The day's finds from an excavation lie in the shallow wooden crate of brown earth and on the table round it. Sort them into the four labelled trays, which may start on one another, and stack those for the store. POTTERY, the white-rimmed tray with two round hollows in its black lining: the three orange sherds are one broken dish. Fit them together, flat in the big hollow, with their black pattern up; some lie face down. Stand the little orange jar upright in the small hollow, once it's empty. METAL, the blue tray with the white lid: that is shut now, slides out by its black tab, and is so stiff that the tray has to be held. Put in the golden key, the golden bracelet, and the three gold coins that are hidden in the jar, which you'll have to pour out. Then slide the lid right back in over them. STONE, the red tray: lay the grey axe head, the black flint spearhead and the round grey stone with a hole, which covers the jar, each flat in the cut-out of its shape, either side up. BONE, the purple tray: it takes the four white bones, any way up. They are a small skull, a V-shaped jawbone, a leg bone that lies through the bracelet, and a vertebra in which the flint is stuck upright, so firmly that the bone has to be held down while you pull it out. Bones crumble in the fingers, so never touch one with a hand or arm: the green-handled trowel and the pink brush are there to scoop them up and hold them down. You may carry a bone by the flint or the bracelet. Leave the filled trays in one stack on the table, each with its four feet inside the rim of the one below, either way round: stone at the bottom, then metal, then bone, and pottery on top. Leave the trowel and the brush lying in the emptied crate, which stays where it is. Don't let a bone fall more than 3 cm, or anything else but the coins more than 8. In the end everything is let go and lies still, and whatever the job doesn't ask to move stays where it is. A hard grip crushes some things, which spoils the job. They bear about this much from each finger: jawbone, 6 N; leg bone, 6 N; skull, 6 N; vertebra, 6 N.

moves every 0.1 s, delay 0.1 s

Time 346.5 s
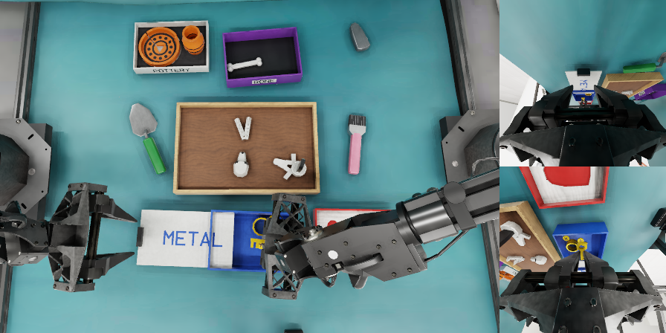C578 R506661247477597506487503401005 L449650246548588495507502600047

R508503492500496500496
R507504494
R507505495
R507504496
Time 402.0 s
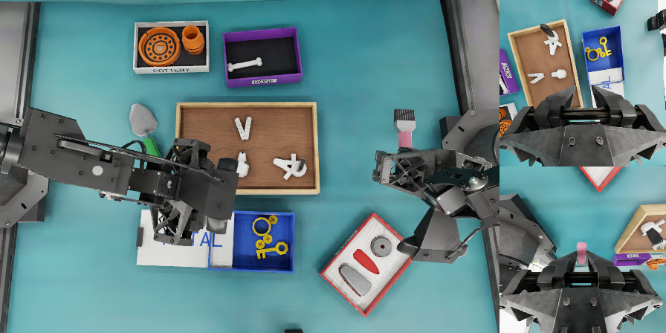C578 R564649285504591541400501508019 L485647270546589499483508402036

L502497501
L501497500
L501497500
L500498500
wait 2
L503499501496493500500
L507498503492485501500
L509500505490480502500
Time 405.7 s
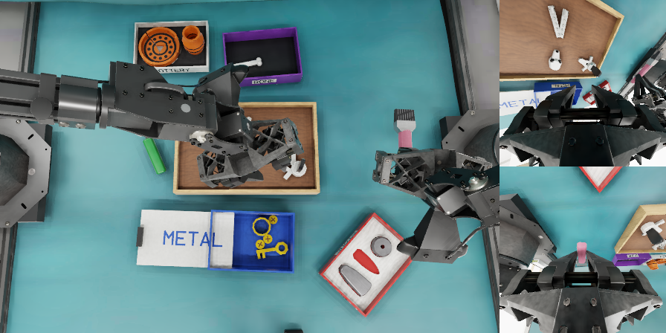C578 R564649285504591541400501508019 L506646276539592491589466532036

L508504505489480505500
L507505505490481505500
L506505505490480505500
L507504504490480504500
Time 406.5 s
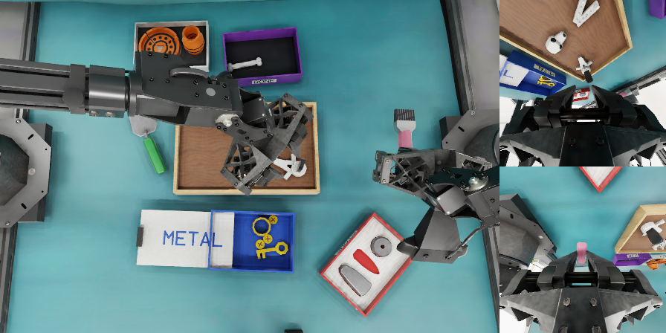C578 R564649285504591541400501508019 L513644278538592486564485575036

L506504503491483505500
L504505502493487504500
L504504502493488503500
L504504502493487504500
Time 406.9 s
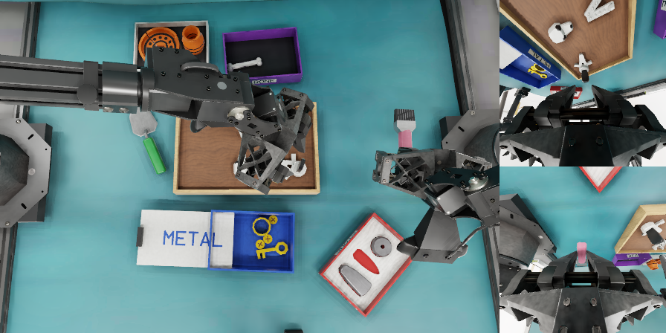C578 R564649285504591541400501508019 L516644278537591485549495587036

L503504502494488504500
L501504501496492503500
L500504500498496502500
L499505500
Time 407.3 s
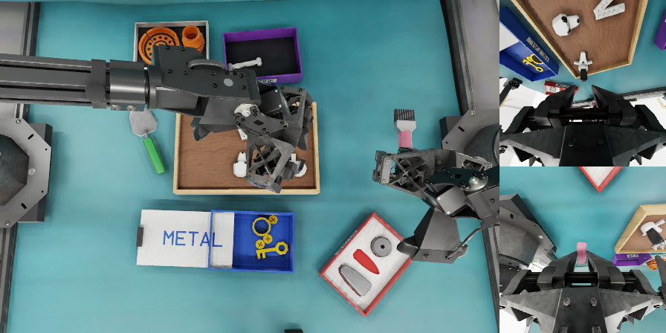C578 R564649285504591541400501508019 L518644279537591484538501593036

L498504500
L498504500
L498504500
L498504500
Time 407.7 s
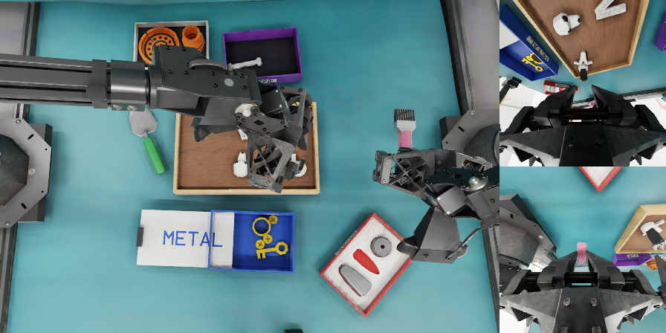C578 R564649285504591541400501508019 L518644279537591484537502593036

L499502500
hold
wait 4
L501505499
L503506498
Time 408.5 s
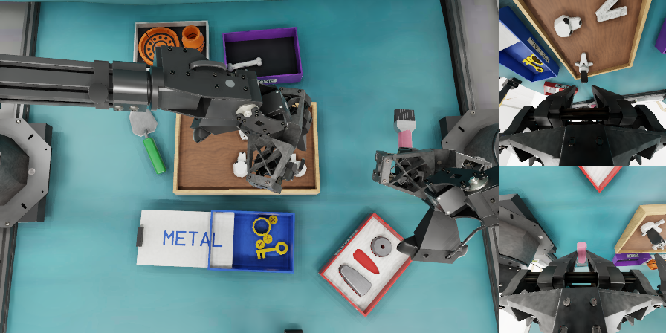C578 R564649285504591541400501508019 L518645279536592483537502593036

L504513499
L504515498
L504513498
L503508498
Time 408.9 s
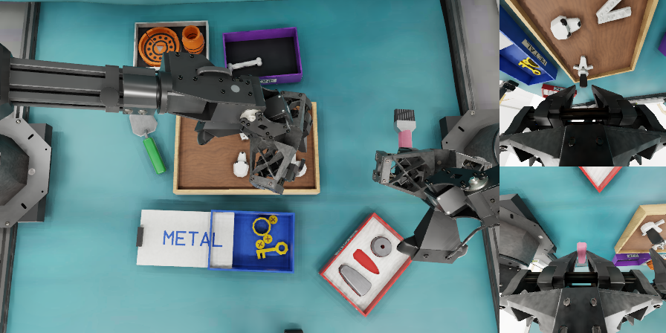C578 R564649285504591541400501508019 L519649279536592484536503593036

L502507498
L502506497
L503507497
L503506497
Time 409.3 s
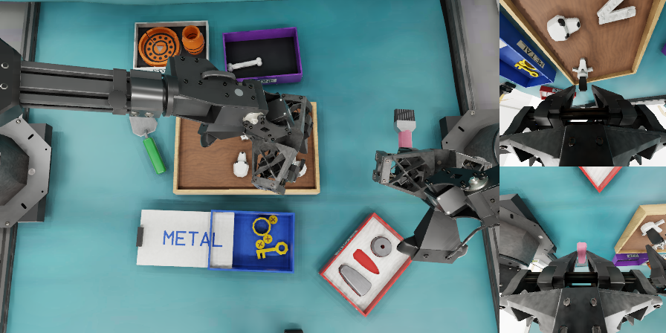C578 R564649285504591541400501508019 L519652279536592484535503593036

L503506496
L503506496
L502504496
L501501495
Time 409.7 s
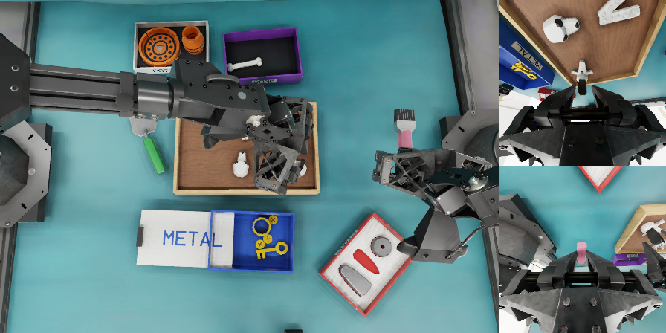C578 R564649285504591541400501508019 L520654279536592484535503594036

L501500496
L500500495
L501500495
L500499495
L501499497
L500500497
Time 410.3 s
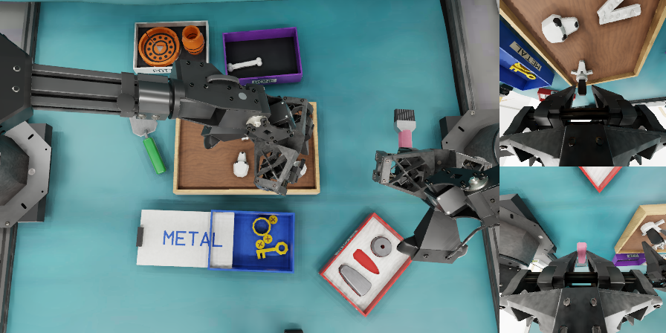C578 R564649285504591541400501508018 L520654279536592484536503593036

L500500497
hold
hold
hold
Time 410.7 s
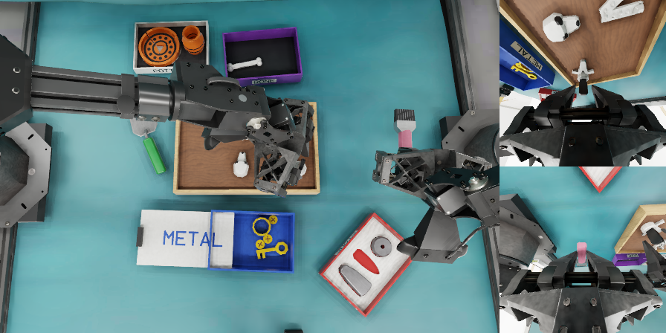C578 R564649285504591541400501508018 L520654278536592484536502593036

hold
L499500501500499500464
L500500500500499500464
L500500500500499500478
L499501500500499500481
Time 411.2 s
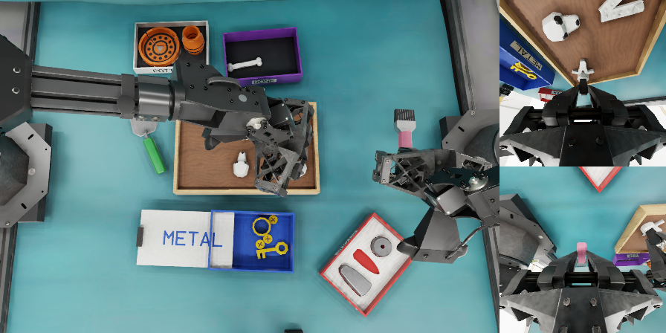C578 R564649285504591541400501508019 L520654278536592484536502593019

L500500500500499500481
L498502500500500501481
hold
hold
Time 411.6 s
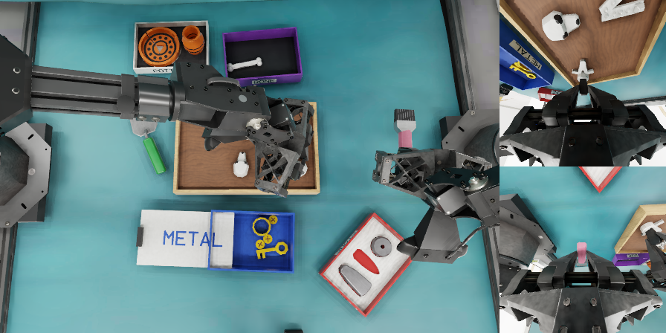C578 R564649285504591541400501508019 L521654278537592484536502593019

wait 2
L499496502
L499491503
L499480510
L499469517500502500490
L499465529501504499490
L499466541501505498490
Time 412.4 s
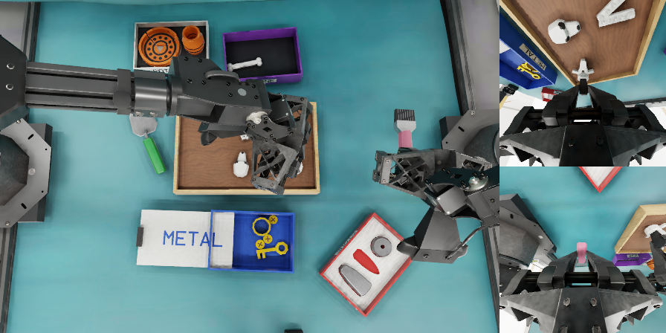C578 R564649285504591541400501508019 L518650281532593482539504592019

L499472541501505498490
L499479543500505498490
L499483542500506498490
L498486544500506498490
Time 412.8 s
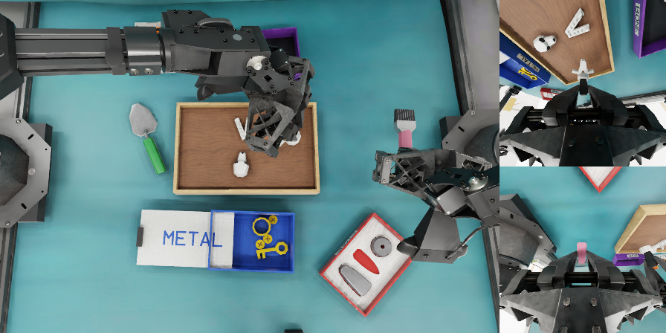C578 R564649285504591541400501508019 L517645293531593481546503589019

L499492534500504499490
L498498535500504499490
L498498537500506499490
L496499544500507499490
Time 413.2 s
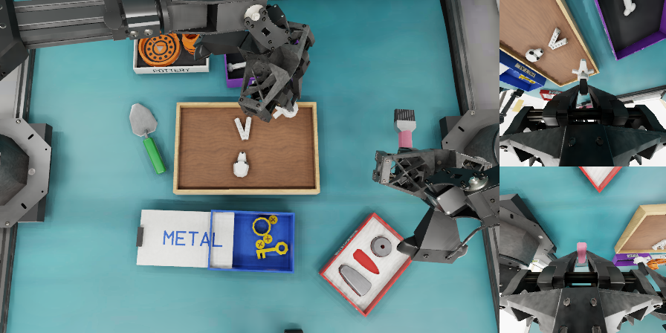C578 R564649285504591541400501508019 L515642305530593479552502585019

L497499537499504499490
L497501537499504499490
L497503538499505499490
L496505542499506499490
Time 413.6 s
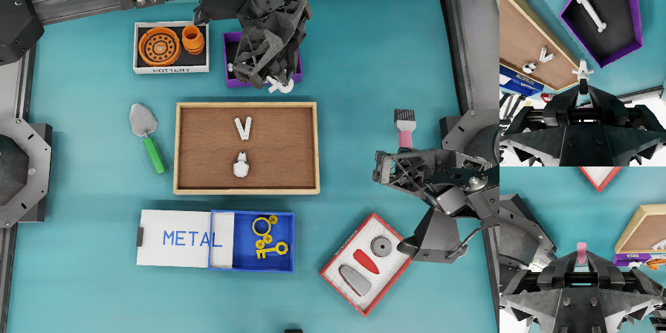C578 R564649285504591541400501508019 L513643317529593476559503581019

L496511542499505498490
L496516536499504498490
L498515528500503498490
L499512521500503499490
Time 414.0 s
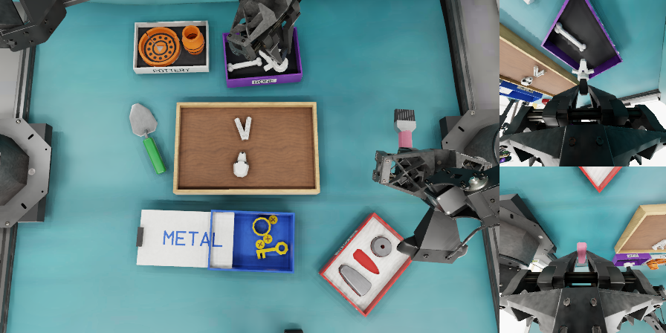C578 R564649285504591541400501508019 L511647329528592473564503577019

L501511514
L501510511
L501509510
L501507509500501498490
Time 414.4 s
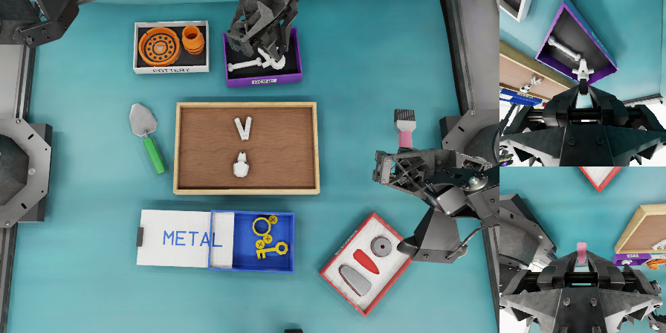C578 R564649285504591541400501508019 L510652332526592472566504575019

L501506509
L501507509
L501504509
L501503508
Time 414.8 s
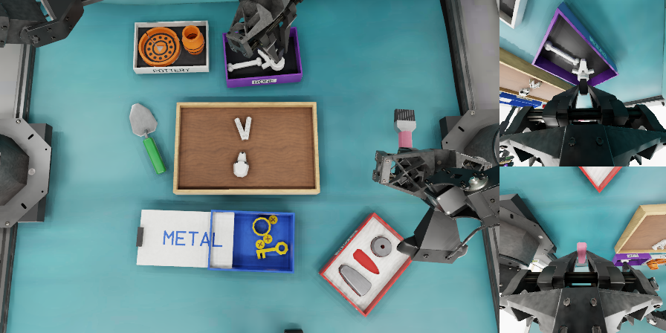C578 R564649285504591541400501508019 L510655333527592471567504574019

L501503507
L501502508
L501501506
L501499506
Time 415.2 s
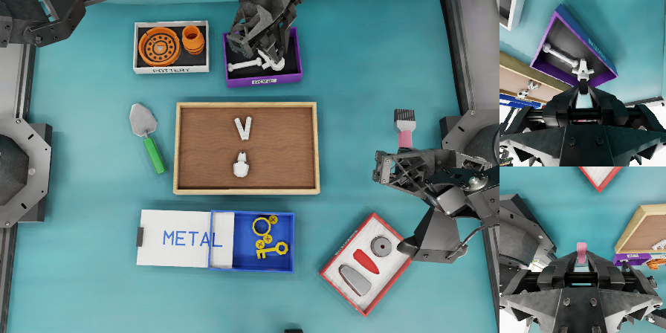C578 R564649285504591541400501508019 L510656334527592471567504574019

L501499506
L501499506
L500499507
L500499506
L500499503
hold
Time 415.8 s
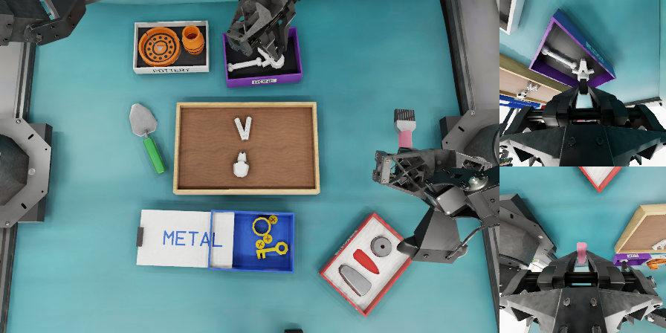C578 R564649285504591541400501508019 L510656335528592472566503575019

hold
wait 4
R498500504499499498490 L501500498
R496500507498498497490 L501500497
R489500514495496494490 L502501497
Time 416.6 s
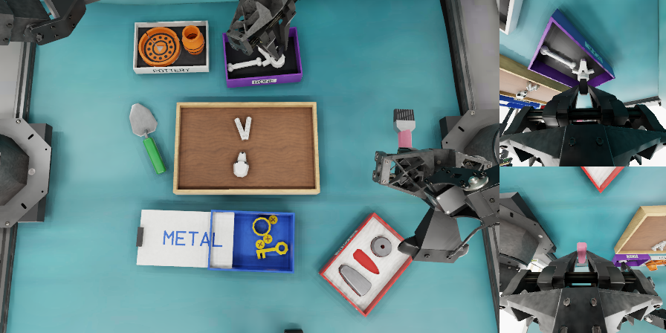C578 R563649286505591541400502506019 L510656335528592472566503575019

R484500520492494492490 L502502497
R478500527490492491490 L502502497
R475500529488490491490 L501505496500500502490
R474499530487488492490 L501502497
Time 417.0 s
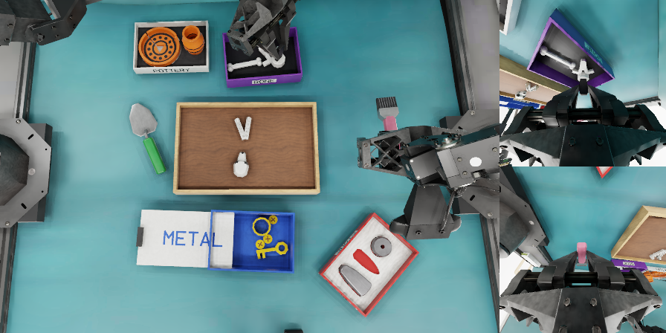C578 R558649292511594533401514494019 L511657336528592472566503575019

R475499530487487493490 L501502497
R474499529487486495490 L501501497
R474498528487486496490 L502501496
R475499528488486497490 L501501496
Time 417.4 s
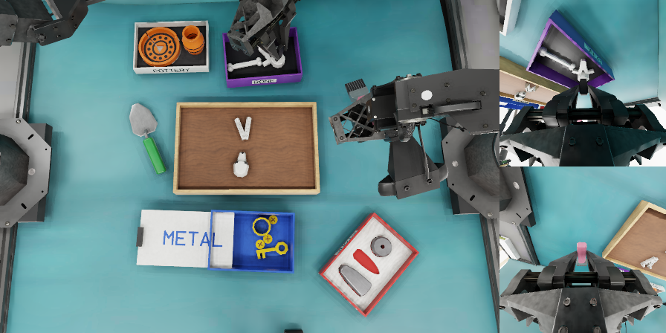C578 R550650302516597520406521472019 L511657336528592472566503575019

R475498528488485498490 L501500497
R476498527488484499490 L501501496
R478498527488485500490
R485497518492491501490
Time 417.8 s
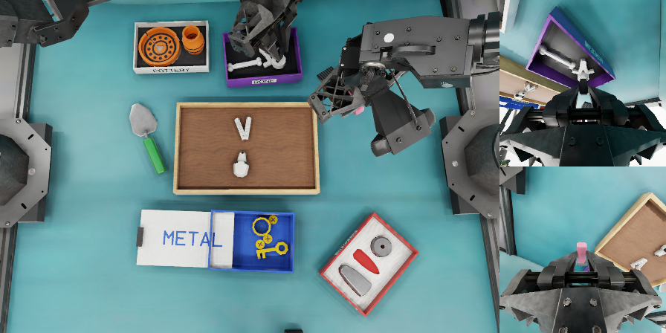C578 R541650311516598509416518449019 L511657335528592472566503575019

R486496516493492501490
R486497515493490501490
R487497516493490501490
R491497512496495502490
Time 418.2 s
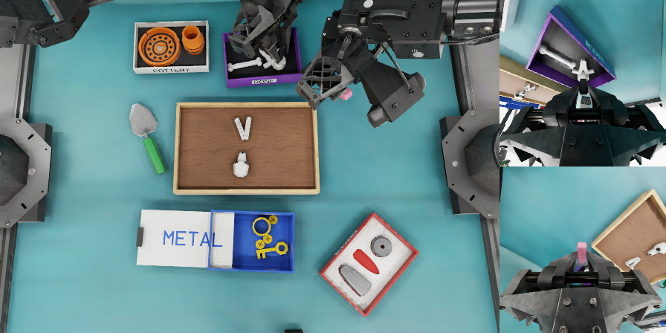C578 R537650316516599502424513436019 L511657335527592472566503575019

R492496510496496502490
R492496509496495502490
R493496509496496501490
R494497509497497501490
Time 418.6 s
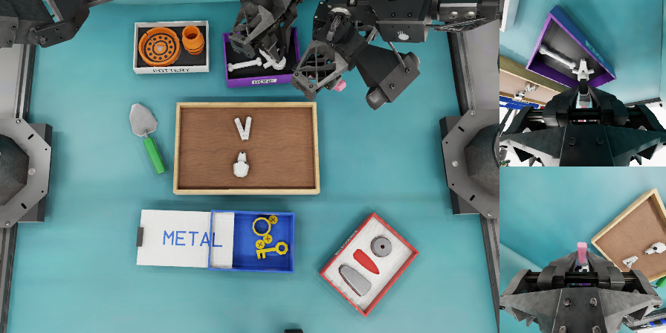C578 R534650319515599498429509430019 L511657335527592472566503575019

R494496508497497502490
R494495509497496502490
R494496508497496502490
R496496506
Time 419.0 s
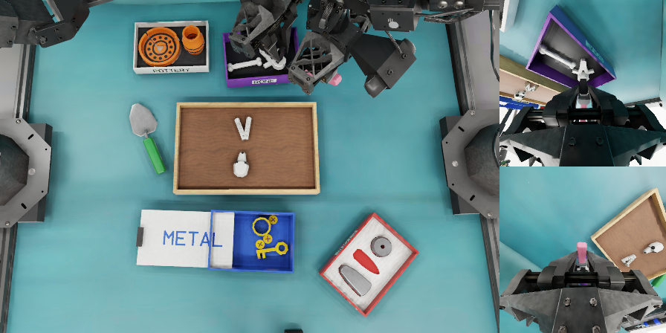C578 R532650321515599495433506426019 L511657335527592472566503575019

R498496504
R499495502
R499496502
R499496502
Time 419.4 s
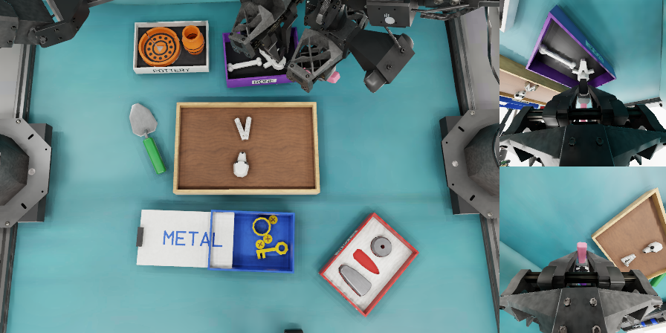C578 R532650322514599494434505425019 L511657335527592472566503575019

R499495502
R499496501
R499496502
R499497501
R500498501
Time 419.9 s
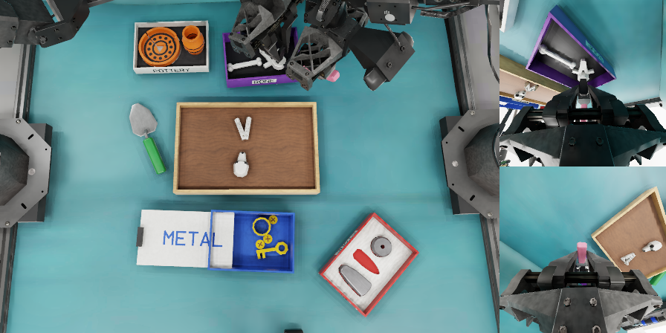C578 R531650322514599494434505425019 L511657335527592472566503575019

R499498500
R500499500
R499498500
R499498500
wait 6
R499503501
R498506502
R498509502
R498512502
R499515502
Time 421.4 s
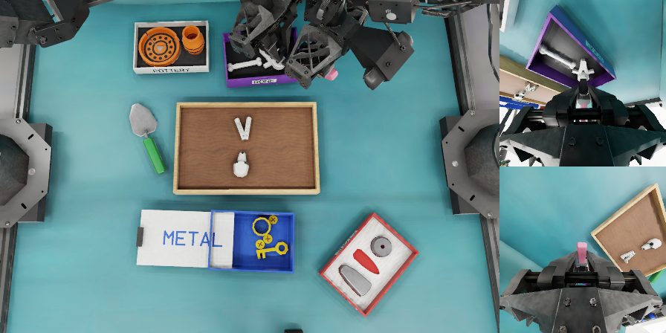C578 R530650323511599495434504425019 L511657335527592472566503575019

R499512501
R500512501
R500512501
R501513500
